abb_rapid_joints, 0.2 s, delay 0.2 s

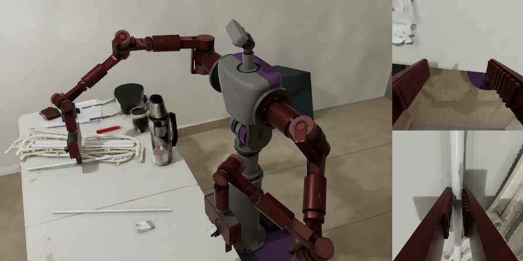R joints 8 73 -40 -41 123 69 34, 665 -393 29, -3 0 -100, -30 -96 0, 10. L joints 32 45 -46 -118 -78 117 -61, 367 405 129, -7 -2 -100, 0 -100 2, 66. Base. Head -20 54. Camera 915 1260 1279, -38 -73 -56, -89 46 0
T_ROB_R: MoveAbsJ [8.3,73.2,-39.6,-41.0,123.5,69.2,33.5], vmax, fine, tool0;
T_ROB_R: g_MoveTo 9.5;
T_ROB_L: MoveAbsJ [31.6,45.0,-45.5,-118.1,-78.5,116.8,-61.2], vmax, fine, tool0;
T_ROB_L: g_MoveTo 66.1;
Set_base [0.0,0.0,0.0];
Set_head [-19.6,53.9];

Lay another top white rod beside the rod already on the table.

T_ROB_R: MoveAbsJ [10.1,72.8,-39.6,-41.8,123.8,70.4,33.9], vmax, fine, tool0;
T_ROB_R: g_MoveTo 0.0;
Set_head [-19.5,53.9];
